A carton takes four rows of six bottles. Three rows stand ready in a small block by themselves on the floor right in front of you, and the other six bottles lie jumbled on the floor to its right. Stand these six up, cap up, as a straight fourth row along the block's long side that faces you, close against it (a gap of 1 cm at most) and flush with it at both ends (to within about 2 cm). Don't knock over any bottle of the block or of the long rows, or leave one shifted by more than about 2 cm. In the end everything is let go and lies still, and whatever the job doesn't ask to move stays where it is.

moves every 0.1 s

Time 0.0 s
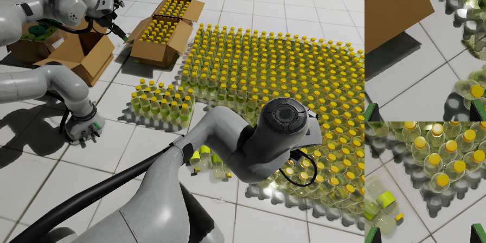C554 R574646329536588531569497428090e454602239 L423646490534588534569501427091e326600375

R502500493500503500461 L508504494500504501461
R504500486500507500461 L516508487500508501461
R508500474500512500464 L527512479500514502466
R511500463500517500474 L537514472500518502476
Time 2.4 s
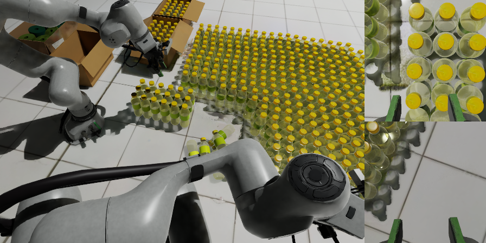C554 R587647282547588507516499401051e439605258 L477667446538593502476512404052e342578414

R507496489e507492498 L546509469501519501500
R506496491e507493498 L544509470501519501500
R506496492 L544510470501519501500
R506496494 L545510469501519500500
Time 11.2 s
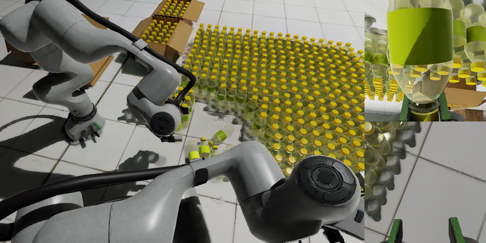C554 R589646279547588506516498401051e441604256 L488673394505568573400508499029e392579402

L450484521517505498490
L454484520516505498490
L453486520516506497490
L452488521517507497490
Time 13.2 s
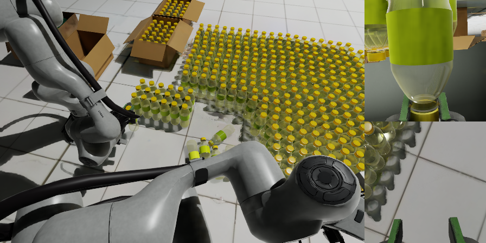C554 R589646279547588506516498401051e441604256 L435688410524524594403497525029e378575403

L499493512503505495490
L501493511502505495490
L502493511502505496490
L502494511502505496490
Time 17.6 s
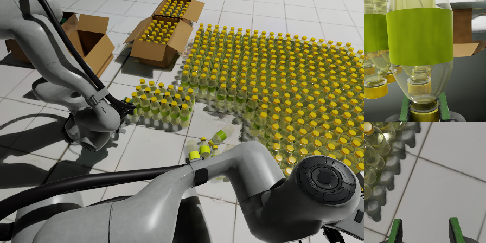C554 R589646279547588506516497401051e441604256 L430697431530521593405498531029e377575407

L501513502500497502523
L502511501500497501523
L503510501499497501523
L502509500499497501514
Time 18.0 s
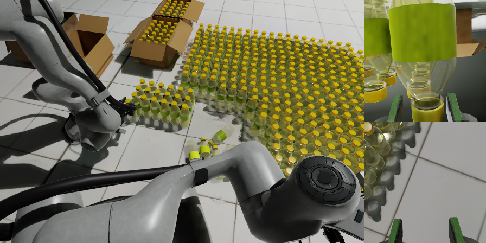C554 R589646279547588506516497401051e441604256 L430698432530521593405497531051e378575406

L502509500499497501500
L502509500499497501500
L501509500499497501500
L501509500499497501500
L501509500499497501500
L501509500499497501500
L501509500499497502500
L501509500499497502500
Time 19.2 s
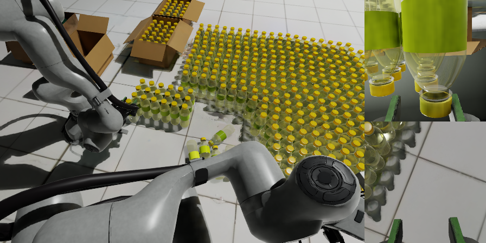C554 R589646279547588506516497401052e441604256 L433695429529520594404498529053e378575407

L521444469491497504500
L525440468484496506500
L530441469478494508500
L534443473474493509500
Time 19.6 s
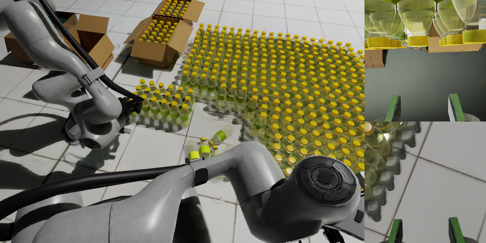C554 R589646279547588506516497401052e441604256 L443679419526532591404499528053e368573418

L539449475472492509500
L543456475471492509500
L543469475473494509500
L543480474476496508500
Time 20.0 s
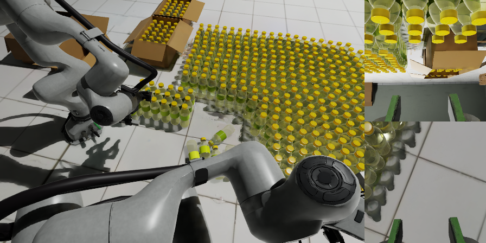C554 R589646279547588506516497401052e441604256 L456664414517556581402501520053e361574426

L541488475479497508500
L542494474480497507500
L544497474480497507500
L546499474481496507500
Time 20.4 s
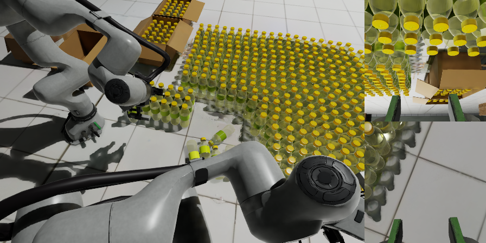C554 R589646279547588506516497401052e441604256 L467659409513571569401501517053e365573425

L549504475481496506500
L551508475481497506500
L552511475481497505500
L552515477481497505500
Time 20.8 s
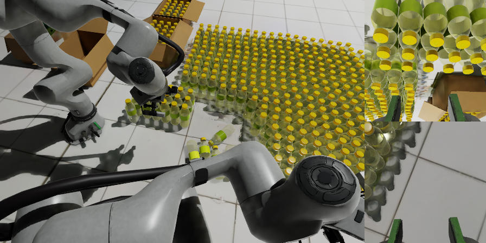C554 R589646279547588506516497401052e441604256 L479659405508582557401501513053e371573421

L552519477481497505500
L551521478481497504500
L550526480481497504500
L549530481481498503500
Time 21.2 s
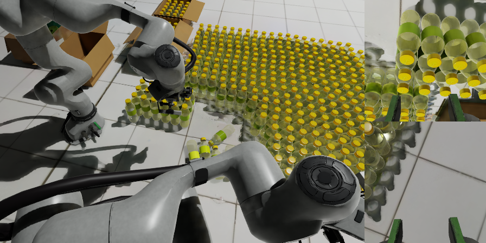C554 R589646279547588506516497401052e441604256 L492663401504591541400500509053e381574416

L548532482481498503500
L546536483481498502500
L544538484481497502500
L542540485481497502500
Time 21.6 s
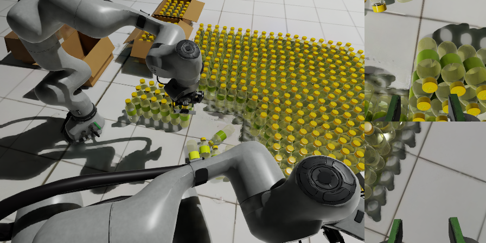C554 R589646279547588506516497401052e441604256 L505673398501598522400500505053e392577412

L540542486481497501500
L538544487481498501500
L536545488481498500500
L534547489482498500500
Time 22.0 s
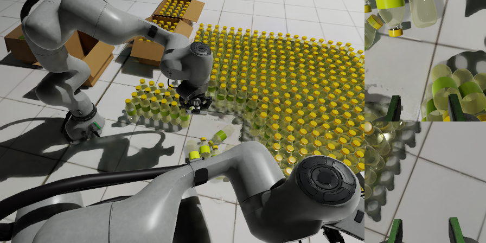C554 R589646279547588506516497401052e441604256 L513683396500600505400499502053e400581410

L532548489482497499500
L530548488482497499500
L527550488484498499500
L525550489487498499500
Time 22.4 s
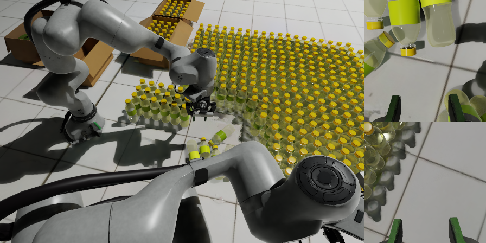C554 R589646279547588506516497401052e441604256 L520696395500599489400500499053e409585409

L523548489490498499500
L519538490492499500500
L516533490495499500500
L513528490496500499500
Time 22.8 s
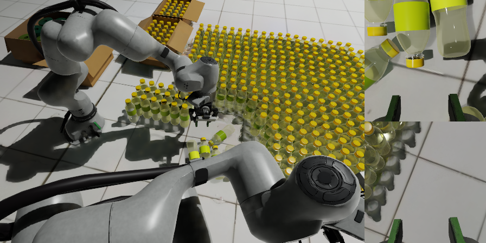C554 R589646279547588506516497401052e441604256 L524708395500598482400499498053e417591409

L512525490497500499500
L510523491497500499500
L509521492497499499500
L508518493497499499500
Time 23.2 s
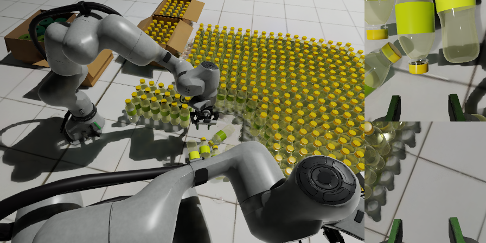C554 R589646279547588506516497401052e441604256 L525713394500598482400499498053e420593408

L507517493497499499500
L507516493497499499500
L506516493497500499500
L506517493
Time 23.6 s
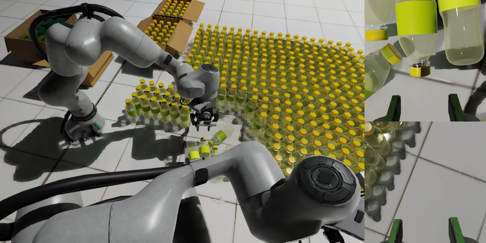C554 R589646279547588506516497401052e441604256 L526716394500598481400499498053e421594408

L506514493
L506512493
L506509493
L505507494497499499500
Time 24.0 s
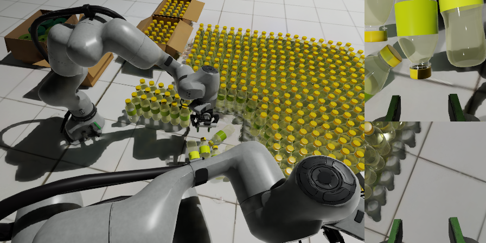C554 R589646279547588506516497401052e441604256 L526718393500598481400499499053e422595408

L505507494497499499500
L504507494
L504507494
L504507494
L504507494
L504521488497497499500
L503535484496495499500
L501536486497495499500
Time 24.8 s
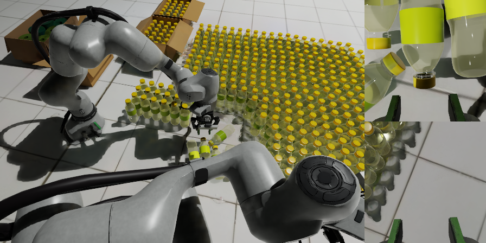C554 R589646279547588506516498401052e441604256 L527720391501598479400501496053e424597408

L500541489498496500500
L499541493
L500534495
L501528496
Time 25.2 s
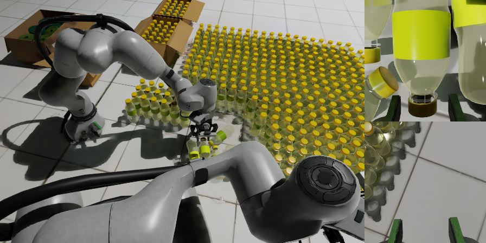C554 R589646279547588506516498401052e441604256 L526733388502598478400500493053e429602407

L502519497
L503511497
L503505497500500499460
L502502498500500499460
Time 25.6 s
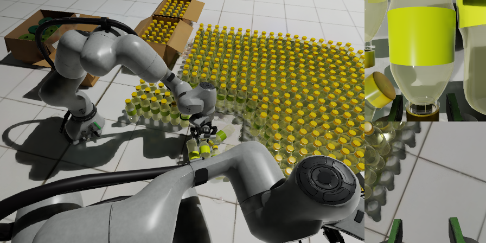C554 R589646279547588506516498401052e441604256 L527737388502598478400500493048e430604406

L501501498499500499460
L501501498499500500462
L500502498499500500470
L500502498500500500470
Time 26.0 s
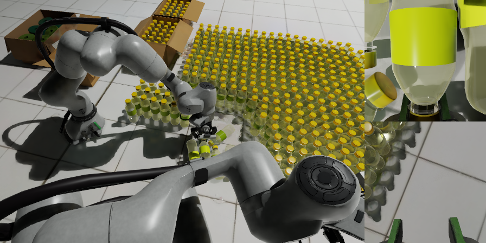C554 R589646279547588506516498401052e441604256 L527737388502598478400501493030e430604406

L500502498500500500470
L500502498
L500502498
L500502498
L500502498
L499493499503500500490
L499485500507500501490
L497468500514500501490
L496451501521499502490
L492436501526498503490
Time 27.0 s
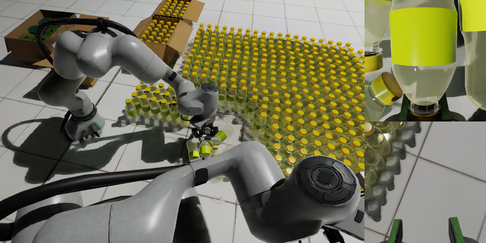C554 R589646279547588506516498401052e441604256 L528732388502599490400501495030e428602402

L490426502528497503490
L485419508528497503490
L480416514528496503490
L470418523528495502490
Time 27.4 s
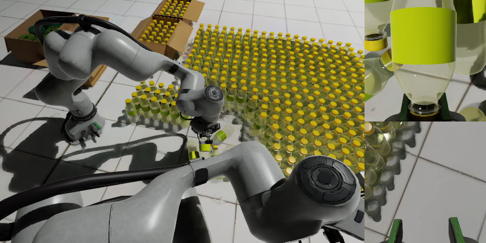C554 R589646279547588506516498401052e441604256 L526715386500599514400500496030e421597396

L461421529527495502490
L467442525519495501490
L457448525520496501490
L447452528522495501490
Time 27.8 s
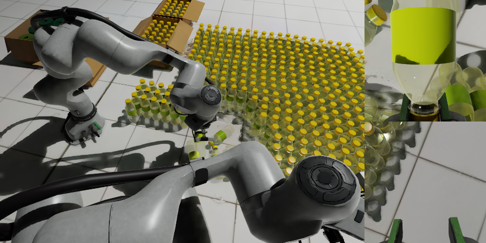C554 R589646279547588506516498401052e441604256 L517697392497592538400499494030e412591395

L440456528524495501490
L439458523522496501490
L443462520520497501490
L444465519520497500490
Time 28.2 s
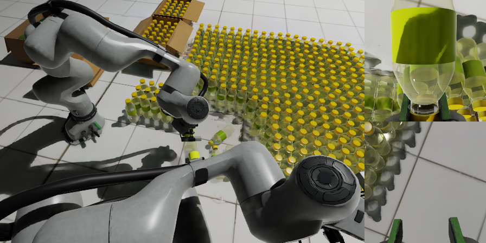C554 R589646279547588506516498401052e441604256 L505689395494583555400498491030e405586395

L444467519520496500490
L447470517519496500490
L447472515520497500490
L446474514520497500490
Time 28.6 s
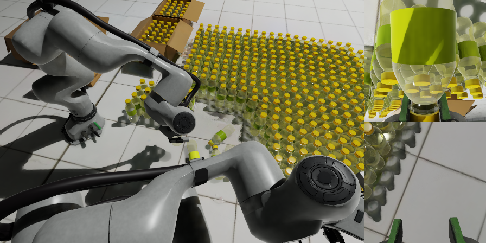C554 R589646279547588506516498401052e441604256 L491685398490572569401497488030e400584395

L450475514519497500490
L449477513520497500490
L449478513521497500490
L454480512520498499490
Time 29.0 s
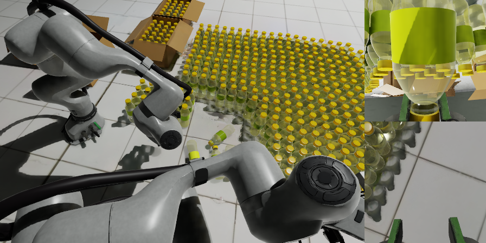C554 R589646279547588506516498401052e441604256 L475683399485556581401497484030e397583394

L453483512521498500490
L452485512522498500490
L459485512520498500490
L460490514521498500490
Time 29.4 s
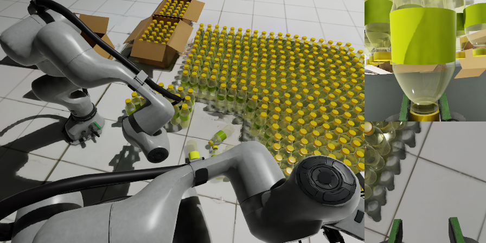C554 R589646279547588506516498401052e441604256 L461683400481542589402497481030e395583391

L463493515521498500490
L467494516519498500490
L473496518516498500490
L479495518512499499490
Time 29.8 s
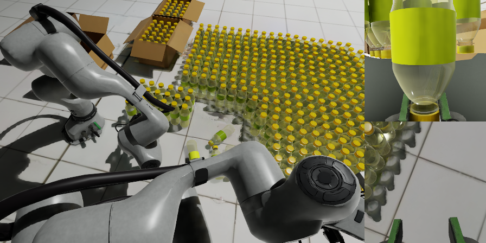C554 R589646279547588506516498401052e441604256 L452686403479528594402497479030e396585387

L482494518509499499490
L485491516507499499490
L487490514506500498490
L490489512505500498490
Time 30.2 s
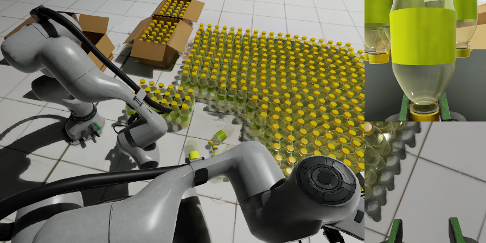C554 R589646279547588506516498401052e441604256 L449688406477524594403497477030e397586386

L492490511504500498490
L494491511503500498490
L495492512503500497490
L495493513502501497490
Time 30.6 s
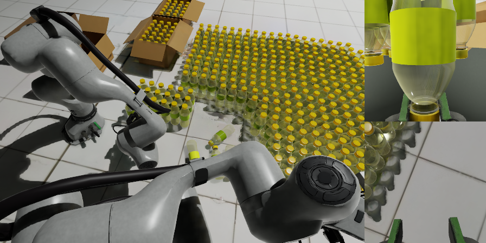C554 R589646279547588506516498401052e441604256 L447689408477522595403497477030e397586386

L496492512502501497490
L498491510502501498490
L499490509502501497490
L501489508501501497490
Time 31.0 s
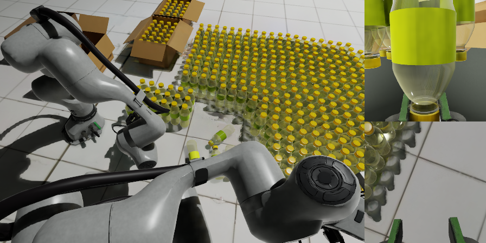C554 R589646279547588506516498401052e441604256 L446689409477521595403497477030e397586386

L501489508501501497490
L501489508501501497490
L501489508501501497490
L501489508501501497490
L501488508501501497490
L501488508502501497490
L500488508
L500489507
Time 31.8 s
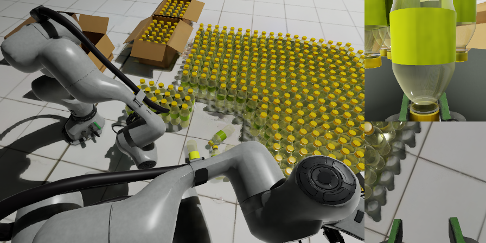C554 R589646279547588506516498401052e441604256 L446690409477521595403498477030e397586386

L500489507
L500489507
L501489507
L501489507
L501489507
L501489507
L501489507
L500489506
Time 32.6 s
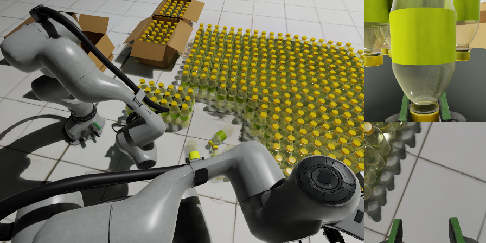C554 R589646279547588506516498401052e441604256 L447689410478521595403500478030e397586387

L499491504
L498493502
L498495501
L498496501
